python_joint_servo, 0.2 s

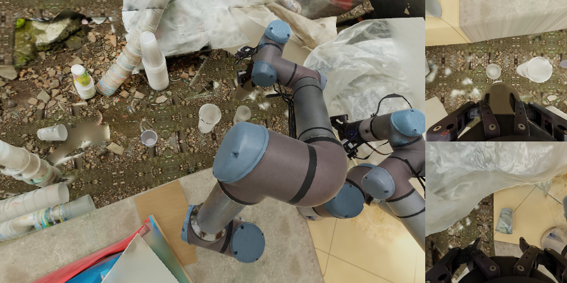R joints -78 -39 -144 -77 90 -74, 231 -273 334, 18 6 -98, -98 6 -17, 88. L joints 53 -69 96 -117 -90 -28, 558 -62 283, 0 1 -100, 14 99 0, 49. Camera 173 378 1125, 21 -24 -95, -33 -93 16
right.servo_j([-1.354, -0.684, -2.512, -1.339, 1.577, -1.287])
right.gripper.move(0.088)
left.servo_j([0.927, -1.202, 1.683, -2.036, -1.572, -0.492])
left.gripper.move(0.049)

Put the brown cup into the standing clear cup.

right.gripper.move(0.087)
left.servo_j([1.051, -1.370, 1.811, -1.996, -1.570, -0.368])
left.gripper.move(0.087)
